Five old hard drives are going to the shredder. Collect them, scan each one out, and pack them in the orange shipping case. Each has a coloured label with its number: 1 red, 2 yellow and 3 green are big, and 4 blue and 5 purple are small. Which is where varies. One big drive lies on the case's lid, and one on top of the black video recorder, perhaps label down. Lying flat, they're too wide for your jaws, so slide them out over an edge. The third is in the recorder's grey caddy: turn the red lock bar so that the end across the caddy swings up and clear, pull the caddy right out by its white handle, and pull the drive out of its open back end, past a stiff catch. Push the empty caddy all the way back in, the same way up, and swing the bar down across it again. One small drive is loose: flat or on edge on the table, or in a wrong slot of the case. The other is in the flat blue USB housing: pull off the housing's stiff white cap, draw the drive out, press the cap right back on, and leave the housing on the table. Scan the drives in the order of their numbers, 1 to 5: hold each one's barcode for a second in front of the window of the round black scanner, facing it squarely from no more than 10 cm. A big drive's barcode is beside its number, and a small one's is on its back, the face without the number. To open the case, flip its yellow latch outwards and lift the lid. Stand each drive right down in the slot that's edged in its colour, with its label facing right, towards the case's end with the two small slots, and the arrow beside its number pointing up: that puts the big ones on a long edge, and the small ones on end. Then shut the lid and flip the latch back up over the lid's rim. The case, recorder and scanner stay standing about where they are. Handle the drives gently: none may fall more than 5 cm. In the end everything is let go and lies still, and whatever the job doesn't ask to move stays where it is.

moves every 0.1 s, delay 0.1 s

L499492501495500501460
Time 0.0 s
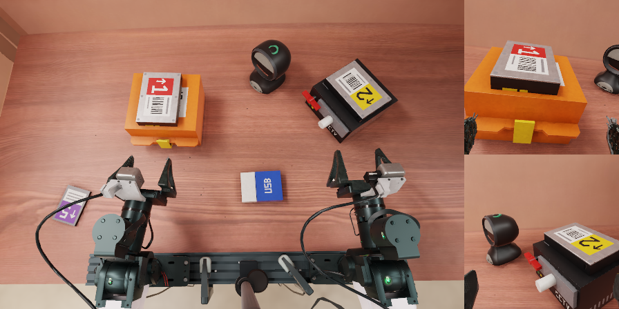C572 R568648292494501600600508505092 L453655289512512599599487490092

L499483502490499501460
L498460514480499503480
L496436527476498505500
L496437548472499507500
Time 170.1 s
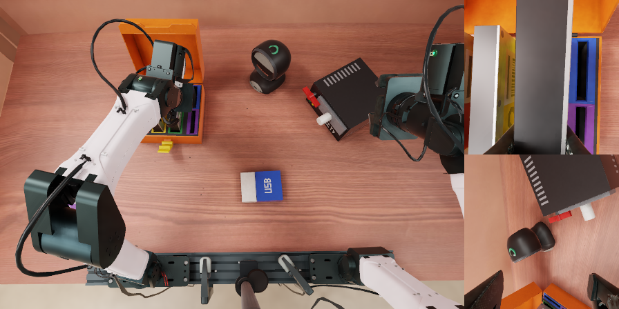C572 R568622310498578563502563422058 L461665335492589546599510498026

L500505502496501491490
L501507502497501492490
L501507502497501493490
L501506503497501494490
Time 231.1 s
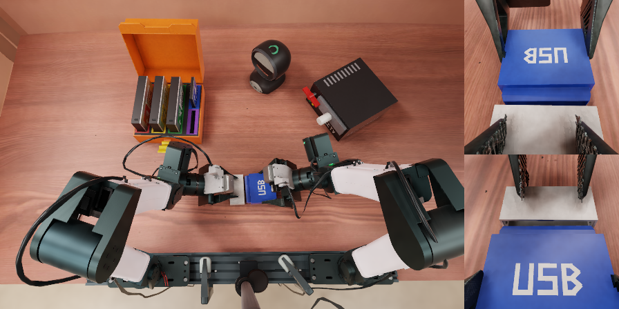C572 R520694281418557493494503600082 L502691280586551504503503400050

L496513498496498505500
L496513498497498505500
L496513498497498505500
L496512498497498505500
R501501502 L496512498497498505500
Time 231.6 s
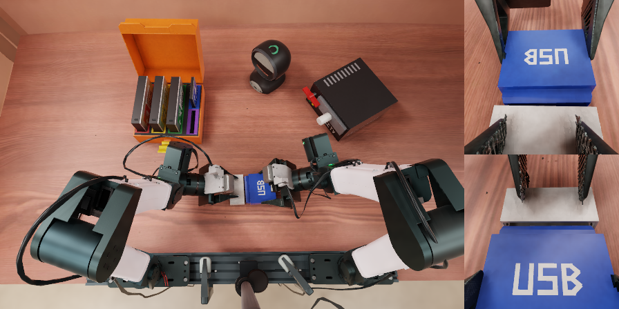C572 R520694281418557493494504600082 L502691280586550504503502400050

R501501502 L496512498497498505500
R501500502 L496512498497498505500
R501500502 L496512498497498505500
R501500502 L496512498497498505500
R501500502 L496512498497498504500
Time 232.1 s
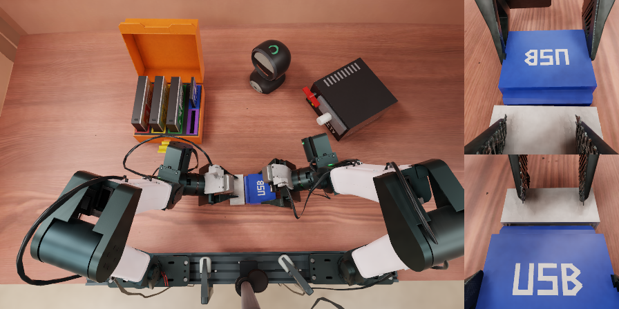C572 R520694281418557493494504600082 L502691280586550504503502400050

R501500502 L496512498497498504500
R501500502 L496512498497498505500
R501500502 L496512498497497505500
R501500502 L496512498497497505500
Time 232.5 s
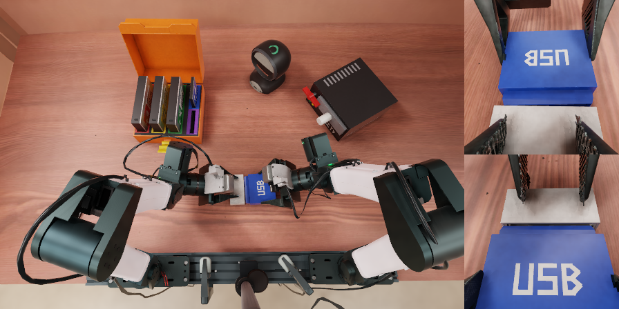C572 R520694281418557493494504600082 L502691280586550504503502400050

R501500502 L496512498496498505500
R501500502 L495512497497498505500
L495512498497498505500
L495512498498498505500
L495512498498498505500
L498504504499498504500
L500497510501498503500
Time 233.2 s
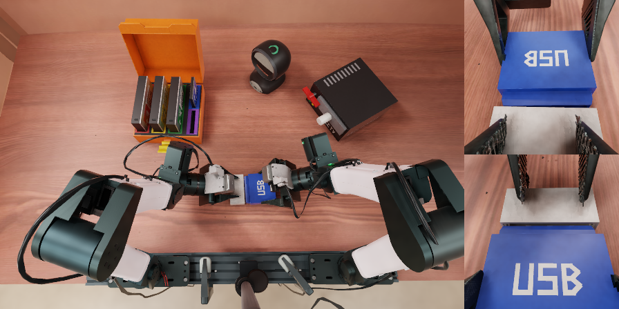C572 R520694281419558493494503600082 L502691280587550504503502400050

L499496505500498504500
L496497499498497505500
L489496500500497504500
L484496501501498502500
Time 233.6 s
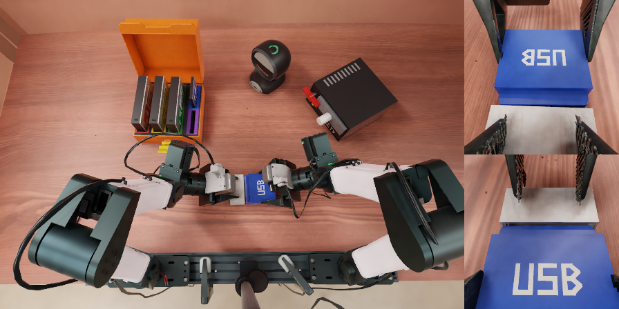C572 R520694281419558493494503600082 L501691279584553502504497400050

L479497502503499501500
L477497504505500500500
L482497505506500500500
L487501505507501500500
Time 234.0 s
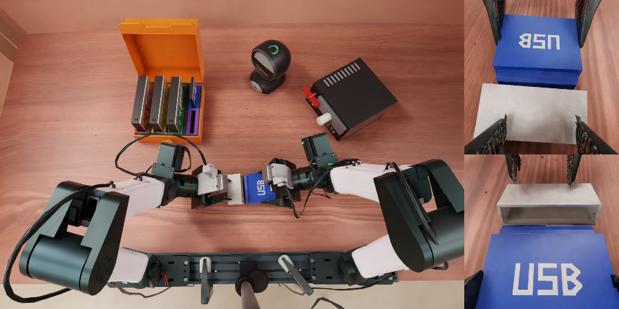C572 R520694281419558493494503600082 L496691278584554501506494400050

L491503506507501500500
L493502505505501499500
L495504504504501499500
L497505504504500499500
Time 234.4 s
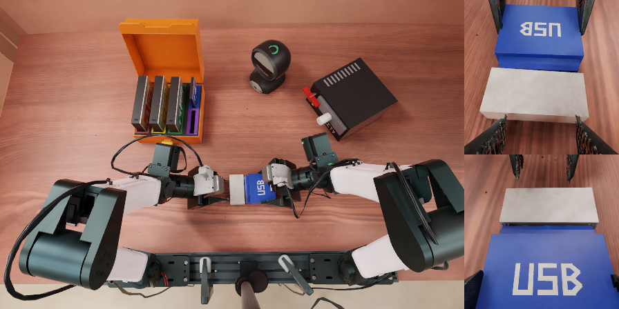C572 R520694281419558493494503600082 L494692278583555502505496400050

L498506504504500499500
L498506502
L498506499
L498506499
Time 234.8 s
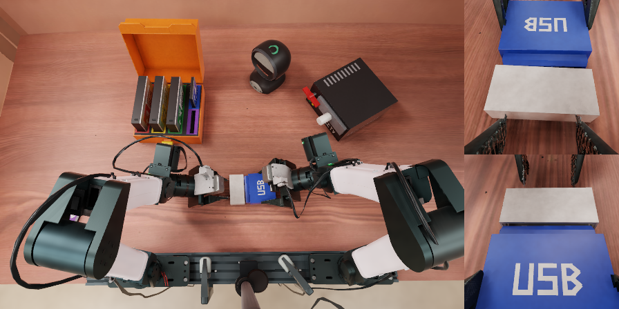C572 R520694281419558493494503600082 L494694279584555503505499400050

L498504499
L498503498
L498502499
L498502499
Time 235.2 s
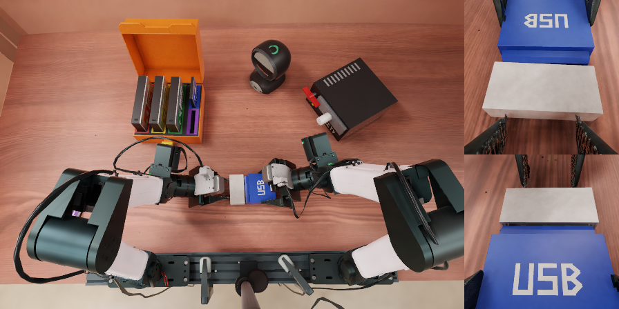C572 R520694281419558493494503600082 L494695279584555503505499400050

L498501499
L498501499
L498501499
hold
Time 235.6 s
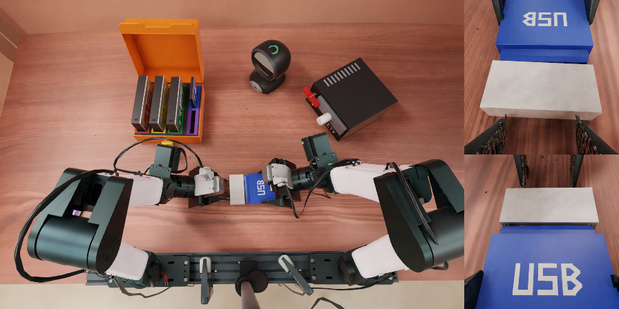C572 R520694281419558493494503600082 L494695279584555503505499400050

hold
hold
hold
hold
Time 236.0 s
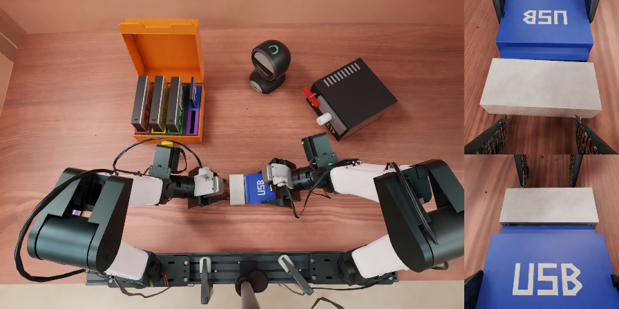C572 R520694281419558493494503600082 L494695279584555504505499400050

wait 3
R499501500501500500490
hold
R500502500502500500490
R501502500 L501499500
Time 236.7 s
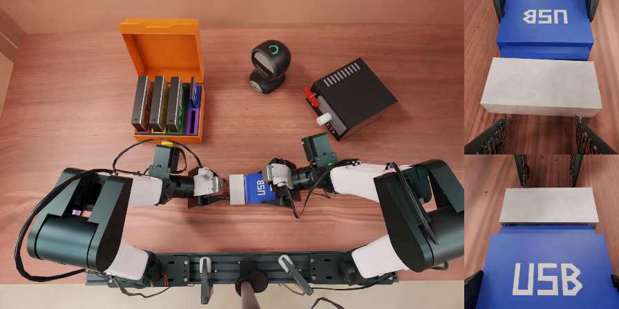C572 R520694282419558494494502600082 L494695279584555504505500400050

R501502499 L502499500
R500502497 L504499502
R500502497 L506498503500501499500
R500502497 L509498504
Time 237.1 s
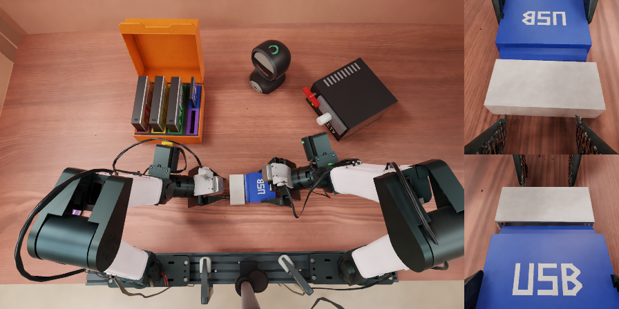C572 R520694282419558494494502600082 L494695280584554505505501400050

R500502497 L510496507500500499500
R500502497 L509496506
R500502496 L509497503
R501502497 L509499500498500500500
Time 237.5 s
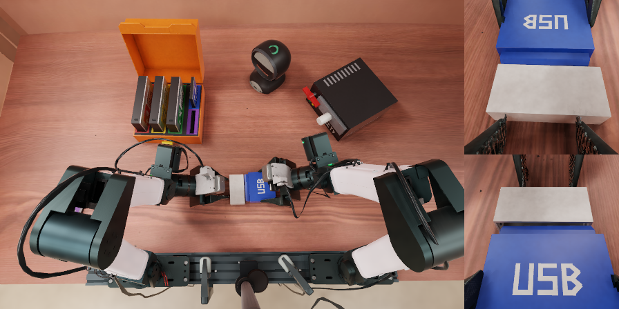C572 R520694282419558495495501600082 L495695281584553505505502400050

R501502497 L508500498
R500502497 L508501497497500501500
R500501496 L510501496
R499501497 L510501496
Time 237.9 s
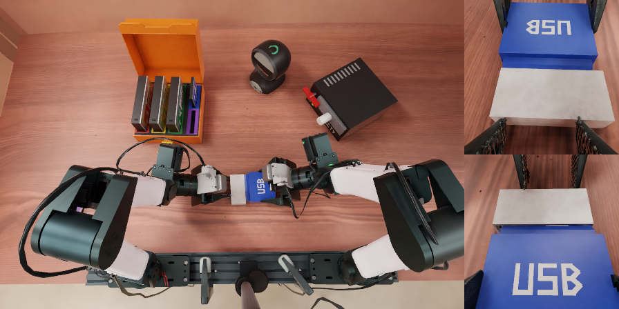C572 R520694282418558495495501600082 L496695281584553506506502400050

R499501497 L510500496497502500500
R498501497 L510499496498502500500
R498501497 L509499496498503500500
R498501497 L509498496499503499500
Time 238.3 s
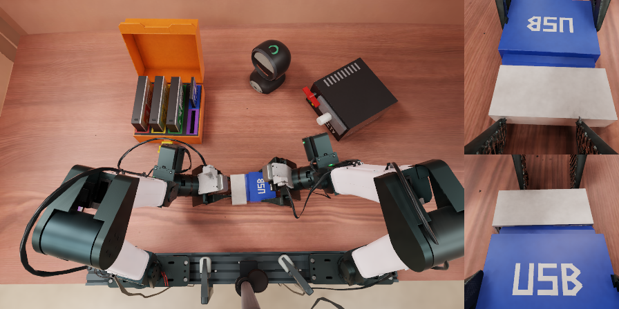C572 R520694282418558495495501600082 L496696281584554506507500400050

R498501496 L509498496499503499500
R498501496 L509498496499503499500
R498501497 L509498496499503499500
R498501497 L509498496499503499500
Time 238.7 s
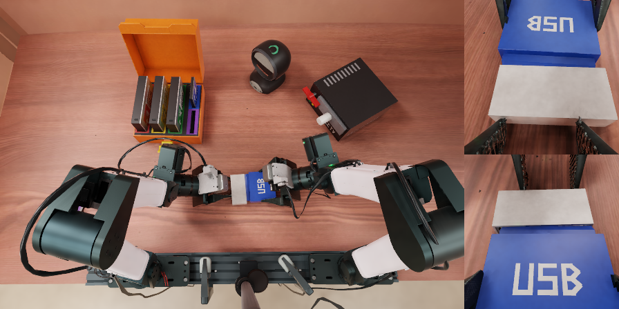C572 R520694282418558495495501600082 L497696281584554506508500400050

R498501497 L509498496499503499500
R498501496 L509497496499503499500
R498501497 L509497496499503499500
R499501497 L507498497500503499500
R499500497 L505498497500503499500
R500499497 L502498498
R501498498 L500498499499502499500
R502497499 L499497501
R502497499 L499496502
R502496500 L498496503
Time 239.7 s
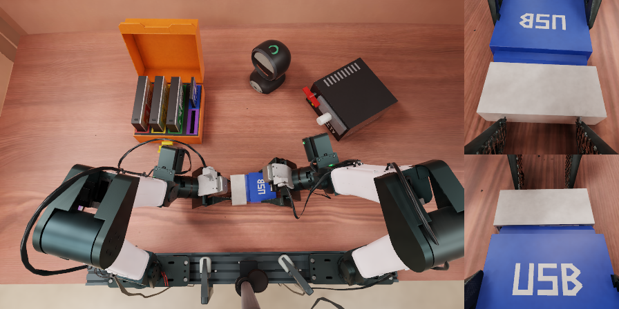C572 R520694282418558495494501600082 L496696279584554503506497400050

R501496500 L499496502
R501496501 L500496502
R501497502 L501496502
R500497502 L501496502
